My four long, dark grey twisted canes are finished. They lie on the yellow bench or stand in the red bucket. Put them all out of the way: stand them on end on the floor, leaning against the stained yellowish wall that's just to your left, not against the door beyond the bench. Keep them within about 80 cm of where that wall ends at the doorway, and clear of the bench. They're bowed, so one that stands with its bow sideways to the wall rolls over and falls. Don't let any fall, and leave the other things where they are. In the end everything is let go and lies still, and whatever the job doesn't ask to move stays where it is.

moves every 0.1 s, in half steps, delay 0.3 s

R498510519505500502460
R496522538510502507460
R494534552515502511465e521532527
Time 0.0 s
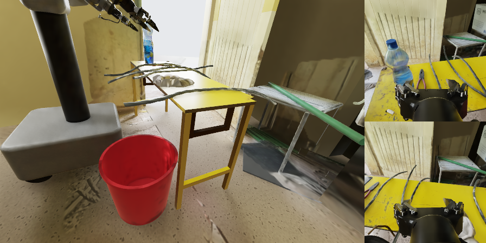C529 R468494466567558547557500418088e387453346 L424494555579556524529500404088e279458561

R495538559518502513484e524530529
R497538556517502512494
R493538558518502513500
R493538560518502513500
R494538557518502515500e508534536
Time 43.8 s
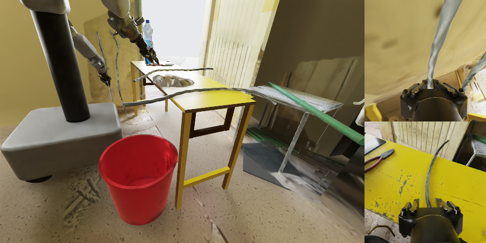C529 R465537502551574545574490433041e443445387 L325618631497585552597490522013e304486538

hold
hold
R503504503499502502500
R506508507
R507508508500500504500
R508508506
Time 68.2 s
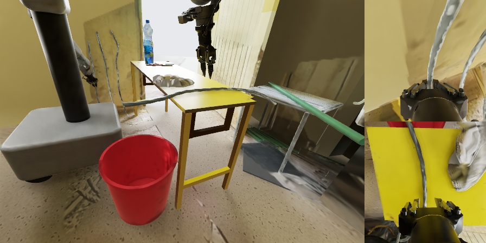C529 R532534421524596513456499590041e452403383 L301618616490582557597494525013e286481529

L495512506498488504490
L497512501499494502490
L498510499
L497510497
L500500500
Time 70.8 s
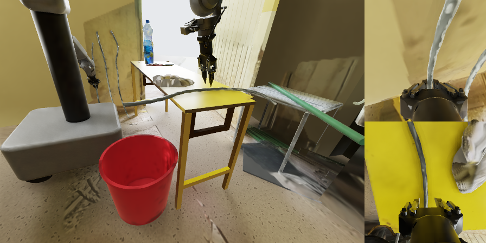C529 R534543422523596515456497590041e455409392 L300622618483582554594497534013e293484532

R504514500
R506512501
R505508502
R505508504
R504508506e503504517
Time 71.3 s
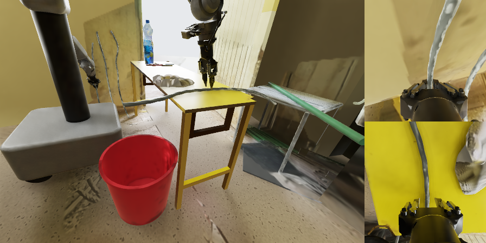C529 R535547421523596514456497590041e456411395 L300622618483582554594497534013e293484532

R505508504e505504518
R504508500
R505508498
R500510500
R501508503
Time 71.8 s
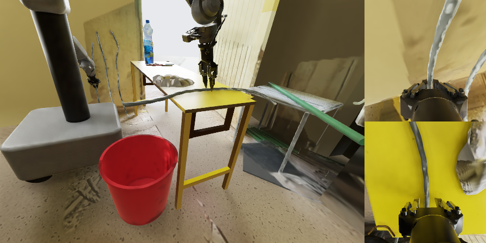C529 R536548422523596515456497590041e457413397 L300622618483582554594497534013e293484532

R500500500
R500500500
hold
hold
R498498499
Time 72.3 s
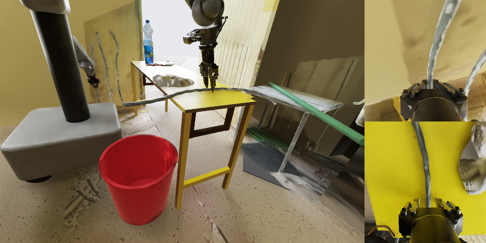C529 R537549422523596515456497590041e457414398 L299622618483582554594498534013e293484532

R498496499
R497498501
R500498500
hold
hold
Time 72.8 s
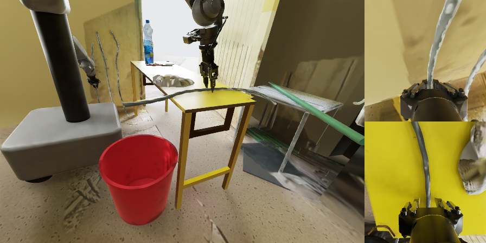C529 R537549422523596515456497590041e457414398 L299622618483582554594498534013e293484532

R500498500500500500482 L500500500502500501530
R500498500500500500482 L500500500502500501530
R500498500500500500487 L501502498500500500524
L503502499500500500507
hold
hold
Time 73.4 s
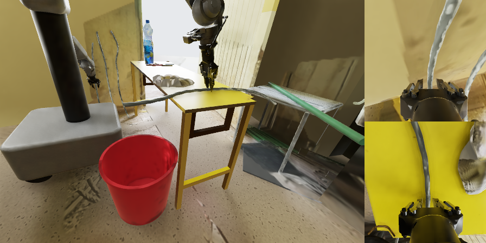C529 R537549422523596515456497590024e457414398 L299621618482582555594497534040e293484532

hold
R500500500500500500477
R500500500500500500477
R500500500500500500487
R501500498500500500489
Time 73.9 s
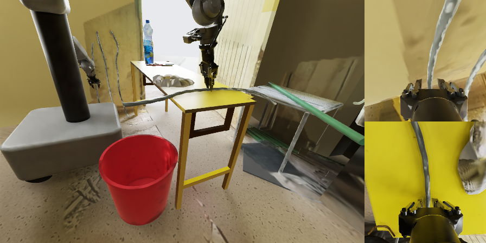C529 R537549422523596515456497590013e457414398 L300622618482582555594497534041e293484532

R501500498500500500489
R500500500500500500489
L502486490
L505470480
R497480503 L510448467505508494500
R492460507 L515434461509516489500
R471436531499506497490 L512428453510520487500
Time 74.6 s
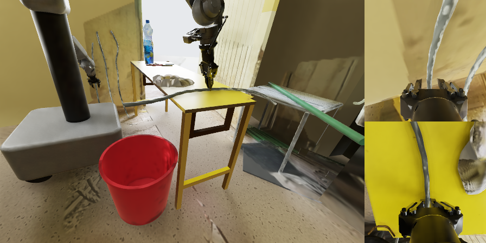C529 R537549422523596515456497590013e456411397 L300619616482582554594498534041e288482529

R446426552498512499490 L513424456510520487500
R425428574499514502490 L514422460512520488500
R424430576499514502490 L517422462513522486500
R422432575499518502490e488438492 L515424461510522487500
R424434571496522500490e492444503 L512424464510522487500
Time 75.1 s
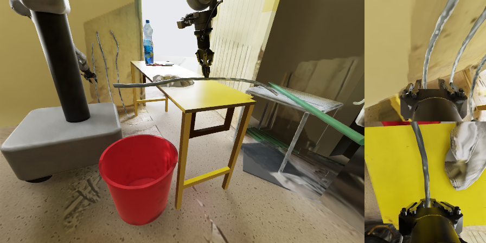C529 R526532429525596508466501594013e454397390 L305599606503576565597483515041e268469517

R431446561495518502490 L511432470509520489500
R440458556497516503490 L507444475508516493500
R448462547495518502490 L510446478507514494500
R467476535497510501490 L504466486503508497500
R468478536497510501490 L503466488502510495500
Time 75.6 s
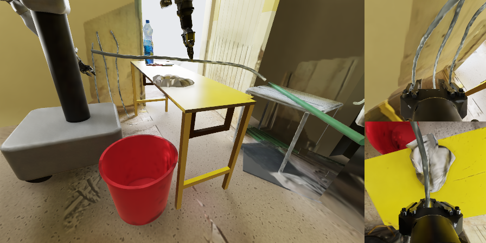C529 R511520441525597499484505599013e452386390 L309584598521570569596473497041e256457510

R456472535495518502490 L510454487505514494500
R448464553497518503490 L505448485507516494500
R469478534497510501490 L505468489504510495500
R468482532497510503490 L502466490503510497500
R453476536496520505490 L510452487504514495500
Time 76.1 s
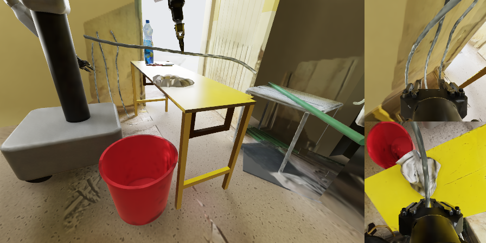C529 R500512450522597491500509600013e453382396 L312573594533565568594468484041e251448508

R446470552496520505490 L509446484505516494500
R467480534497510503490 L504466491503510497500
R468484532497510503490 L504466491503510497500
R453482536495520506490e507504529 L512452488504514495500
R444476552495520506490e507506538 L508446486506516496500
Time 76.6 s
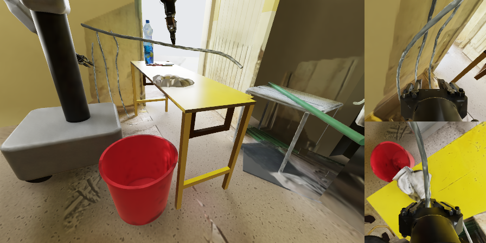C529 R490508458517597484514514598013e454380403 L314563590544561566590465473041e247440508

R468488532498512504490 L505466494503510497500
R468490532498512504490 L505468494503510497500
R453488536496520509490 L511454490504514495500
R444484552496518509490 L510446487504516495500
R471490531498512504490 L506466492503510499500
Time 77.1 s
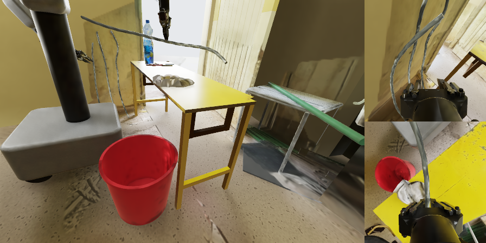C529 R480504465510597478527518594013e455380409 L317554588552557564585463463041e244433508

R466492531499512506490 L506466492503512499500
R450490537498518510490e496488542 L511452490503516497500
R442488551498518510490e495486555 L509444491504516495500
R473490530498510504490 L508466493503510497500
R472494529499510506490 L505468494503510499500
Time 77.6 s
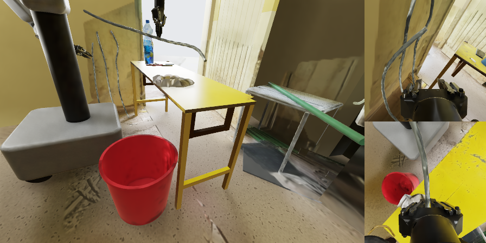C529 R466501476497597475541524588013e455380418 L320542584563552557578461450041e242424510

R451494540500516511490 L511454490503516497500
R440492550501518512490e496500538 L511444490505518498500
R466494531501510507490e495492526 L507466494503510499500
R472496529501508507490 L509466495503510499500
R456498539504516511490 L513454491503516499500
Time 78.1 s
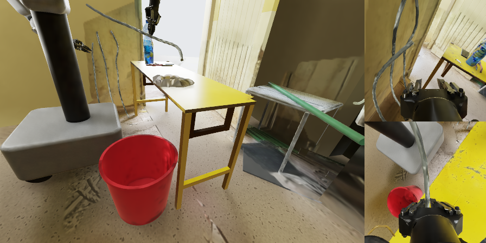C529 R455500484486596476549528582013e455380426 L322532582570549551570461441041e240416511

R441498548505516513490 L513444491503518497500
R464498532503508508490 L507464494503510499500e499476493
R466500533503508508490e497500521 L506466496503510499500e500476491
R452500544506512511490e498504519 L510454492503514499500
R446500548506512511490 L512446492504516500500
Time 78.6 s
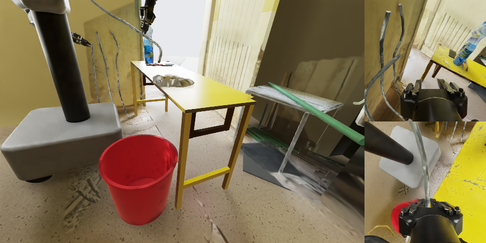C529 R446499492477595480555530578013e455382430 L324523580576547544563462432041e240407513

R465500530505508509490 L510464493503510499500
R464500532507508510490 L509466495503512499500
R452502544509512513490 L512454492503516499500e501476483
R440502550511512514490 L514444493504516500500e501474474
R463500529507506508490e501506507 L508462497503508499500
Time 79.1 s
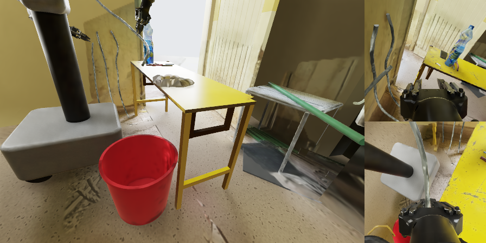C529 R435499501467593487560531574013e455384433 L327513577582545536554463424041e240400512

R461500528507504508490e499506506 L508464497503510499500
R451504541510508511490 L510454493503514499500e503486475
R437504548513510515490 L514446493504516500500e502488466
R459502528509506509490 L509464500504508500500
R461500528509504509490 L510464498504510500500
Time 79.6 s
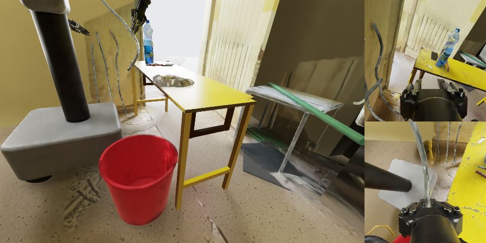C529 R422500513457590500563530571013e456389433 L330500575586544525543464417041e241395508

R448502542515506511490e503520503 L512454492504514500500e503498469
R437504548516508514490e503526503 L514444493504516500500e504506458
R457502527507504508490 L510460502505508498500
R456502529510504507490 L511462500504508500500
R447500544517506510490 L514454493504512500500e502504477
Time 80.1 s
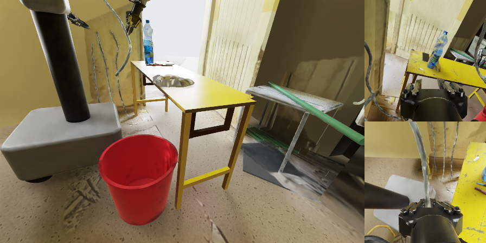C529 R412502522450586513565528570013e457396433 L332490573589543518533467412041e241394502

R436502546518506513490 L516444494505516498500e502510470
R459500528510504507490 L511462500505508498500
R458498529512504508490 L511464500504508500500
R449498545518506508490 L513452495504510500500e502506481
R436500546517506510490e499536508 L515444496507512499500e502514477
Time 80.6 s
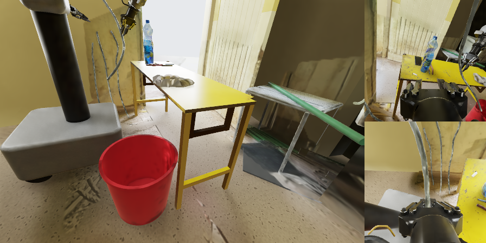C529 R402503531446580525568523570013e458403433 L335480572590541511525470408041e242395496

R455496528510502507490e499518508 L511462500507508499500
R456496529511502505490 L512464499505508498500
R450496543517506506490 L513454495505510498500e502512486
R431496546518504508490 L514446493507510499500e502518481
R453494527510502507490 L512462499508506497500
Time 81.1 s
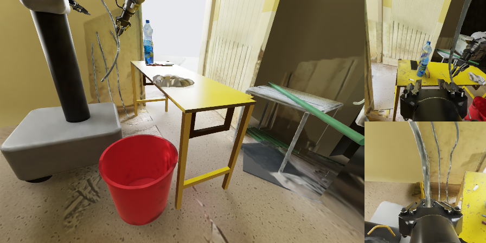C529 R393503540445574537570518569013e458410434 L337471571591540505517473405041e242396493

R456492529508502506490 L512462499506506496500
R454490543512504503490 L512454497506506496500
R442490542511502505490e488548521 L512454497508506497500e502516486
R456490530509500504490e491544511 L509466495506506496500e502524486
R465490524505500502490 L512470499507504494500
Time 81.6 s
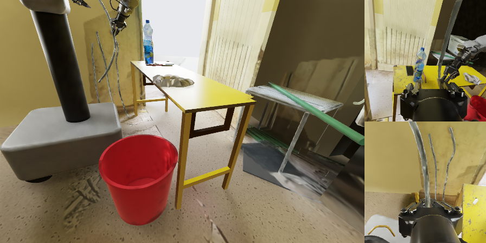C529 R381503550444568548572512568013e456417437 L340460570593538501511478403041e242398491

R472490523 L509476500506502496500
R473490521 L508478497506500496500
R481492518504502502490 L507482499
R484492515e494518504 L507486499503500497500
R483492512 L505488498e500516496
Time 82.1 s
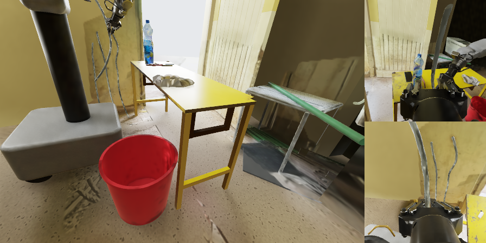C529 R373502556443565550572511568013e454424441 L341453570594535501507483402041e243401488

R482492511 L505488498502502496500e501516494
R483492512 L505486498
R486494511 L504488500503500497500
R491494509 L504492502
R495494506 L503496499
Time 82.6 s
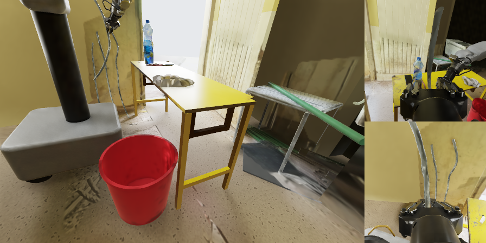C529 R370501558443564552573510568013e453426443 L342450569595532501506484401041e243403486

R498494504
R497494503
R497496503
R497496503
R497496503
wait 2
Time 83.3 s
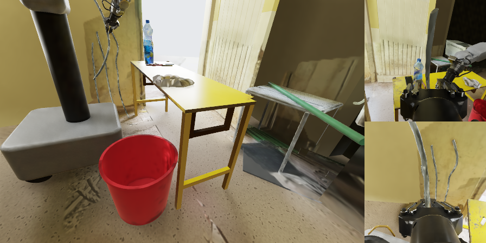C529 R369501559443564552573510568013e453426444 L343449569595532502507485401041e243403486

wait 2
L525510503
L550520507500502500500
L557524499
L550522501499504497500
L534514498
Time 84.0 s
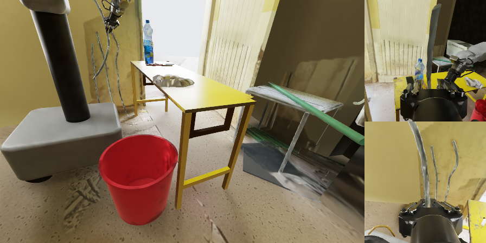C529 R369500560443564552573510568013e453426444 L347451571595532502507486401041e243404488

L521510498
L509506500497500501482
L505504498497500501482
L501502498500500500488
hold
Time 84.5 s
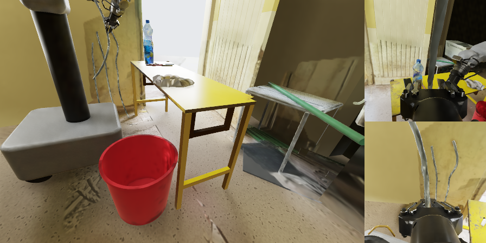C529 R369500560443564552573510568013e453426444 L355454571595531500505485401036e241408495

hold
hold
hold
L500500500500500500476
L500500500500500500476
L499500502500500500485
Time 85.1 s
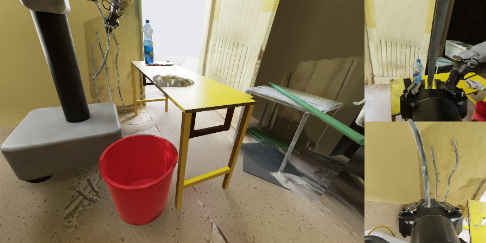C529 R369500560443564552573510568013e453426444 L355454571595531500505485401024e241408495

L499500502500500500484
L500500500500500500484
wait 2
R500500500502500501530
R500500500502500501530
R501502498500500500524
R501502498500500500508
hold
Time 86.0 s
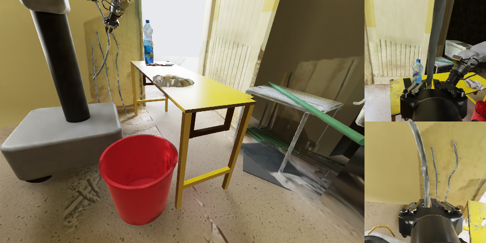C529 R369500560443563552573510568037e453426444 L355454571595531500505485401017e241408495

hold
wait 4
R512488488 L493518515502494501490
R523476478 L486538527503490503490
R533466475 L477552531504484506490e500496496
R529460476 L473558532506482507490e503492488
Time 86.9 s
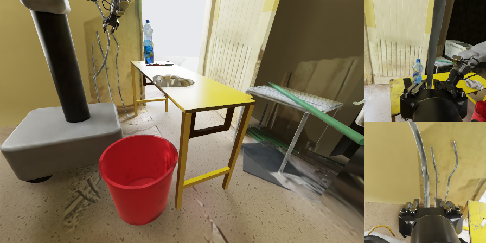C529 R370499558443563552573510568041e454425441 L354457572595532503508486401017e241408494

R529460476 L470564528505482509490
R518472484 L478540519502488505490
R519476487 L477538516502486505490
R522472481 L470552522506480507490e503486484
R530466478 L465560519503478508490e502482486
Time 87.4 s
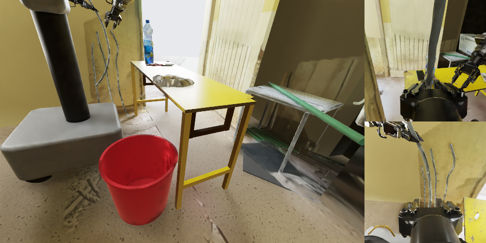C529 R377492552443563552573510568041e457420433 L348470580591537518522491403017e242408492

R517476486 L475542506499486506490
R510488493 L473540507502486505490
R505494494502502501500e501486492 L466550513503480508490e501486492
R510496493e503488488 L460560515500476509490e502480496
R507500494502500501500 L475540502499488506490
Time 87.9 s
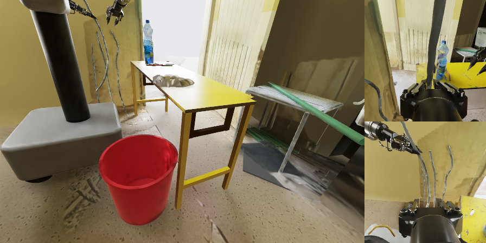C529 R381487548443563552573510568041e458416428 L342480584585541532536496407017e243407489

R510500492504502502500 L473538501500488504490
R515502487 L461550509501480507490e500490500
R516504483502504501500 L456560511499476508490e499486508
R509500489 L474542499498488505490
R512502488500504500500 L471540500498486504490
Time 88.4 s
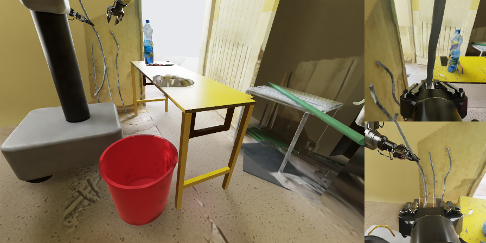C529 R384487545443561555574509566041e459415424 L332494588574546549555500416017e243406487

R515500487 L460548506499480506490e498496510
R516502483500504500500 L454558504498476505490e496494518
R509502489 L472540498498486504490
R511500490500504500500 L470540498498486504490
R515500487501506498500 L460546506498480504490e497506516
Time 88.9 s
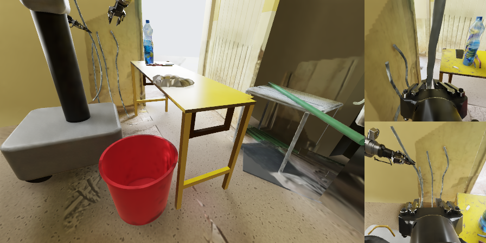C529 R388488542445561557576509564041e459415418 L323506589563550560568502426017e243406488

R518502484499506497500 L453558503498476505490e493506525
R509502489 L470540498498488505490
R513500491500504500500 L473540497497488503490
R517500488498506499500 L460546506499480502490e497520516
R518502484498508499500 L453558503498476504490e496524523
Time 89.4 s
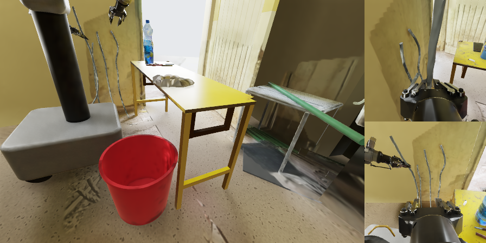C529 R391488539447561559579509561041e459415412 L314517590551553568578504438017e242408491

R509498489 L472540498498486504490
R511500490499504497500 L473538501500486500490
R515500487499506497500 L460546506502480501490e501530513
R518500484498508499500 L450558504499476502490e500534520
R512500488 L471540500499486502490
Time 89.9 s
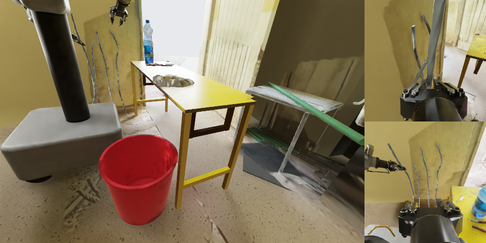C529 R394488535451562561582508557041e458414407 L304528591537554576588506453017e242414493

R511500490500506500500 L472536503501486503490
R517500488501508498500 L461544509502480501490e504538511
R516502483498508499500 L452556509502476501490e505546518
R508502488 L472538505501486503490
R511500490500504500500 L474538508502484501490
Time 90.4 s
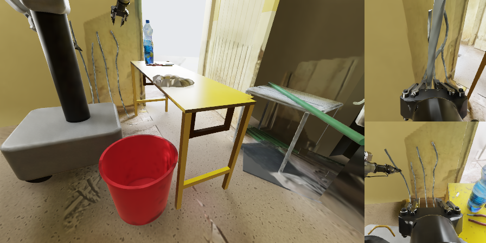C529 R398488532455563564585508552041e458414403 L295538593524554581594507468017e243422494

R515500487501506498500 L465544515504480502490
R517502486501506498500 L463548514504480502490e512550512
R509502489500504500500 L473536512503484499490e509534519
R509502491e500488491 L483530514502490501490
R508500493500504500500e501486494 L484524515504490502490
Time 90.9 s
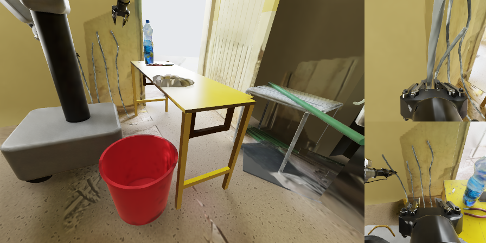C529 R402489529458563565587508548041e457413397 L285550596507552585599509486017e245433496

R509498495 L487520514502492501490
R506498496 L491516511502494501490
R506498496 L490512508502494501490
R506500496 L491510509503494499490
R505500498 L491510509e502510514
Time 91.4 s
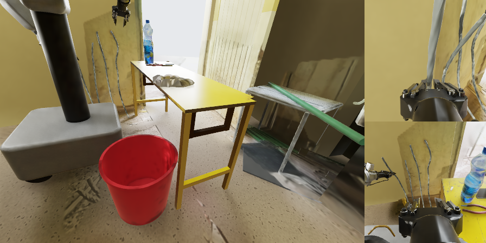C529 R403489527460563566588508546041e456411395 L281556598500551586599509494017e248440498

R505500498500502500500 L491508509502496501490e502510514
R506498496 L492510507501496503490
R503498497 L498508504
hold
hold
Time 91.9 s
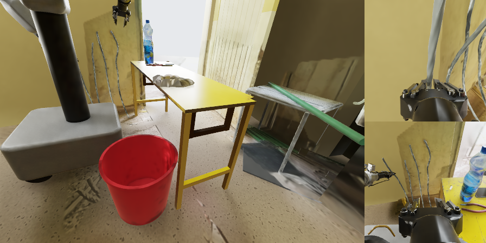C529 R404489526460563567589508545041e456411394 L279558600497550586600509498017e249443499

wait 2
L497502503
L495508506
L496510509501502503490
L496508509
L496508509
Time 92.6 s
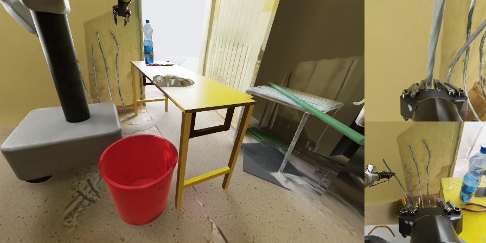C529 R404489526460563567589508545041e456411393 L279559601497550586599510498017e249444500

L497510507
L500500500
L500500500
hold
hold
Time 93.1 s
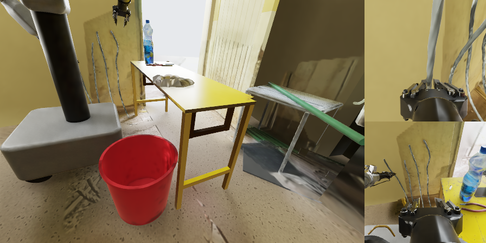C529 R404489526460563567589508545041e456411393 L278561603497549587599511497017e250446501

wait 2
L499498502502500501526
L497498501502500501526
L500500500500500500521
L501502498500500500506
hold
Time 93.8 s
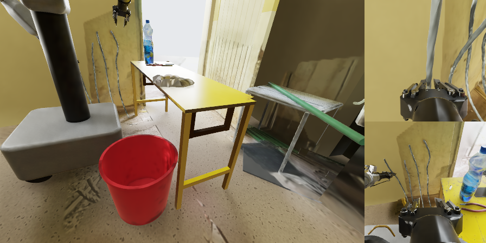C529 R404489526460563567589508545041e456411393 L278561603497549587599511497036e250446501

hold
hold
hold
hold
L500492485
